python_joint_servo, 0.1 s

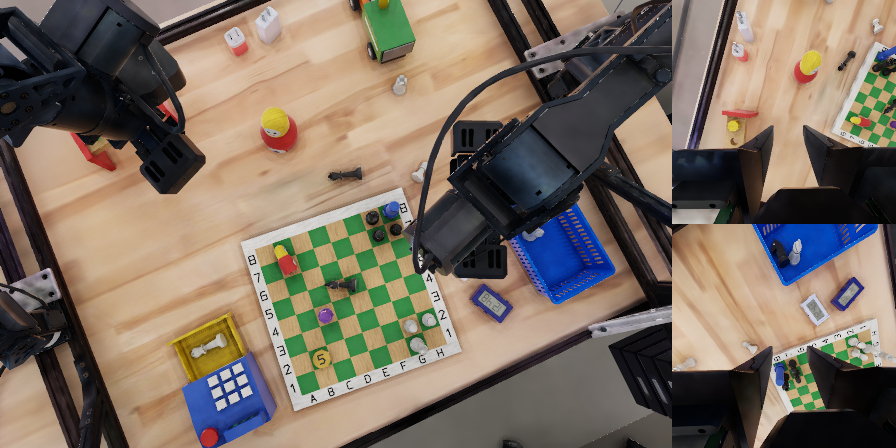R joints 19 100 82 -75 -5 -135, -110 -176 128, -6 -8 -100, -89 45 2, 38. L joints 23 96 89 -68 0 5, 138 132 186, 9 -23 -97, -95 -31 -2, 33. Camera -115 16 704, 10 -5 -99, -42 -91 0
right.servo_j([0.326, 1.754, 1.436, -1.316, -0.091, -2.359])
right.gripper.move(0.038)
left.servo_j([0.397, 1.682, 1.549, -1.190, -0.004, 0.082])
left.gripper.move(0.033)

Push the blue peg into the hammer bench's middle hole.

right.servo_j([0.289, 1.786, 1.489, -1.323, -0.070, -2.369])
left.gripper.move(0.034)
